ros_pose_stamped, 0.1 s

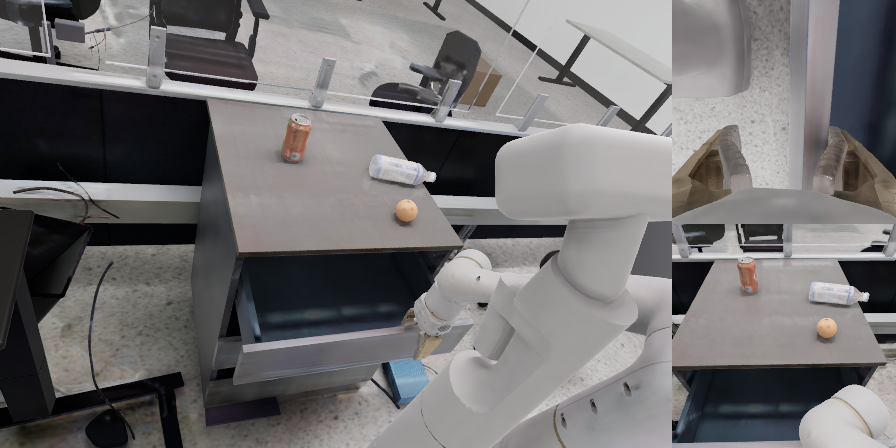R 243 -100 -136, 4 1 -100, 100 1 4, 67. Camera -208 510 700, 65 -41 -64, -29 -91 29
pose: {position: {x: 0.2432, y: -0.1002, z: -0.1362}, orientation: {x: 0.703, y: 0.711, z: 0.016, w: 0.013}}
gripper: {position: 0.0672}

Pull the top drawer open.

pose: {position: {x: 0.2305, y: -0.1012, z: -0.1355}, orientation: {x: 0.704, y: 0.710, z: 0.002, w: -0.002}}
gripper: {position: 0.0659}
